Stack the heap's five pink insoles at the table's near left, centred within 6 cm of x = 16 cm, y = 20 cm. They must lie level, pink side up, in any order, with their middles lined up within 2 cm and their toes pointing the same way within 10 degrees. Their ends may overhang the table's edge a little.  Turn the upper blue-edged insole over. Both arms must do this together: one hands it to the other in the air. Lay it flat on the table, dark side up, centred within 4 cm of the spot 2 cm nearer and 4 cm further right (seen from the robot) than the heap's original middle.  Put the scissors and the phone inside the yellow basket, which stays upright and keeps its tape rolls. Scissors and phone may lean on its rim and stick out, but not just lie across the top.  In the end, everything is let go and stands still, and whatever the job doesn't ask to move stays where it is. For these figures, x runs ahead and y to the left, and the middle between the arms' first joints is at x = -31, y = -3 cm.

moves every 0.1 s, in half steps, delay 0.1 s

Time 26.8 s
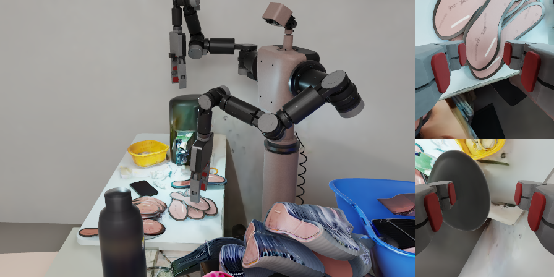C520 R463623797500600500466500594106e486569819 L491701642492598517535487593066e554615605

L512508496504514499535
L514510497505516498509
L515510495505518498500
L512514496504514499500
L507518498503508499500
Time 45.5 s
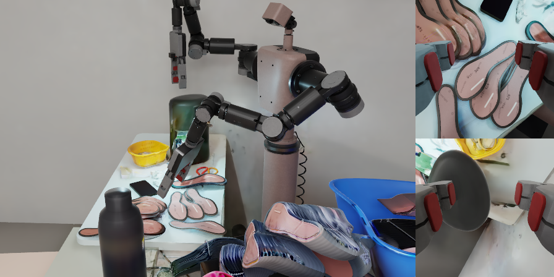C520 R463623797500600500466500594106e486569819 L463695646467586539556485581106e556617600

hold
hold
L499522497502500501500
L500542494503498503500
L503554492
L503556492504500501500
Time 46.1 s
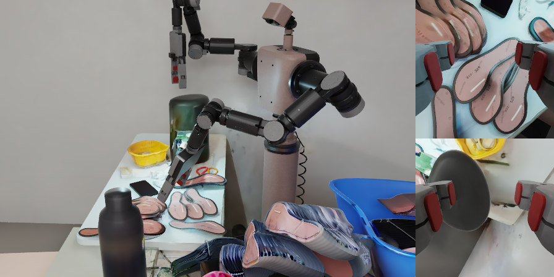C520 R463623797500600500466500594106e486569819 L463702646465585540556485581106e558620600

L502546494
L503538497
L508528501
L513520500501500496500
L524508498506500489500
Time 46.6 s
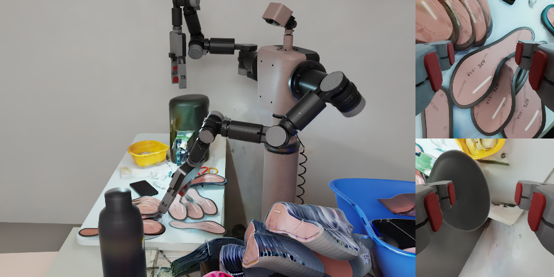C520 R463623797500600500466500594106e486569819 L464712645465584542557483581106e560624599

L533494497509500488500
L532490495512500491500
L532492495515500493500
L535494492512498491500
L534494493507498492500
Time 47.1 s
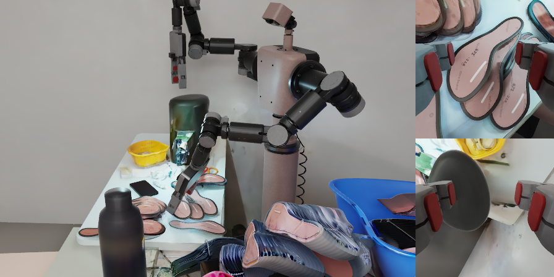C520 R463623797500600500466500594106e486569819 L473710644473582550555470578106e560621597

L533494497500504489500
L529492498492506486500
L520476497493504491500
L506458496495504496500
L532468493490510492500
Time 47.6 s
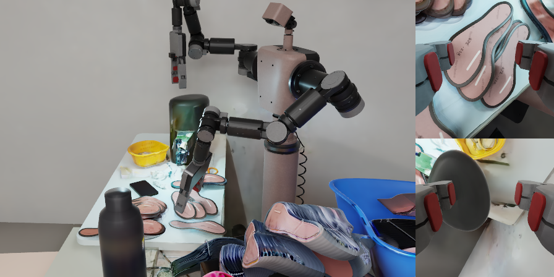C520 R463623797500600500466500594106e486569819 L480705643482586548555468577106e558618596

L559478485483516489500
L583480483478524485500
L592478482475526482500
L588476485475526482500
L588478485476526483500
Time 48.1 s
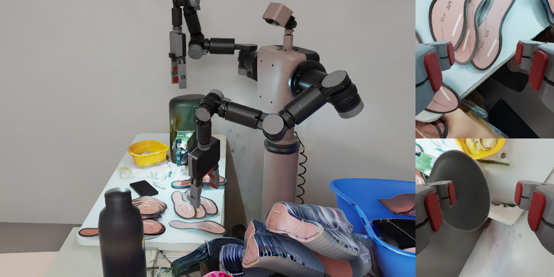C520 R463623797500600500466500594106e486569819 L500700639502594533565473571106e556613597

L565488490483520488500
L548498490486514491500
L523514496493506495500
L506530500
L504520499
